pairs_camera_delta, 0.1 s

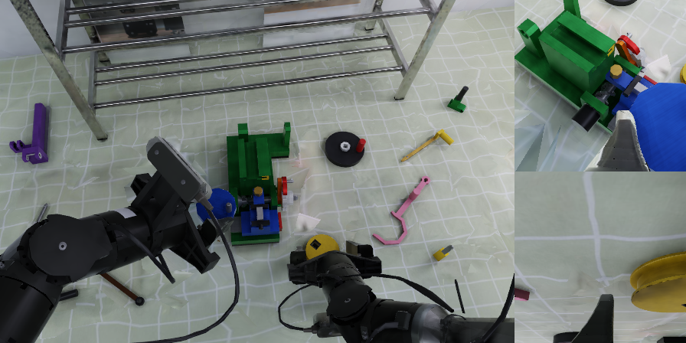R 113 135 665, -6 -19 98, -100 8 -4, 78. L -59 48 517, 55 -11 83, 66 66 -35, 52. Camera 676, 0 -48 -88

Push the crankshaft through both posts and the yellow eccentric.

R: position x=+1 y=+0 z=+7 rotation rx=+0.0 ry=+0.0 rz=+0.1 grip=+1 | L: position x=+0 y=+0 z=+0 rotation rx=+0.1 ry=+0.0 rz=+0.1 grip=-41
